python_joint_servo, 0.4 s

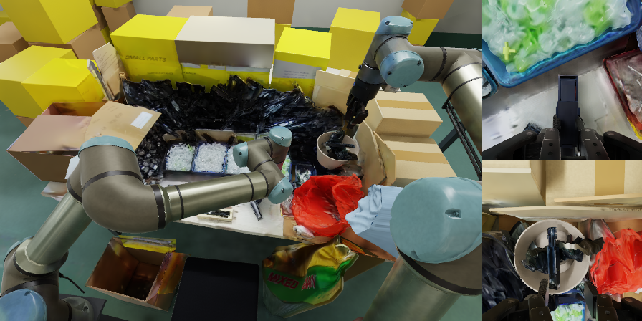R joints 87 -68 63 -86 -90 -92, 658 -373 333, 0 0 -100, -100 0 0, 44. L joints 32 -40 59 -102 -92 -209, 514 -101 47, -9 8 -99, -47 -88 -3, 18. Camera 0 -55 864, 64 7 -77, 10 -99 0
right.servo_j([1.517, -1.183, 1.104, -1.505, -1.566, -1.608])
right.gripper.move(0.044)
left.servo_j([0.565, -0.704, 1.027, -1.783, -1.604, -3.643])
left.gripper.move(0.018)

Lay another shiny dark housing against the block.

right.gripper.move(0.043)
left.servo_j([0.602, -0.803, 1.197, -1.871, -1.601, -3.451])
left.gripper.move(0.000)
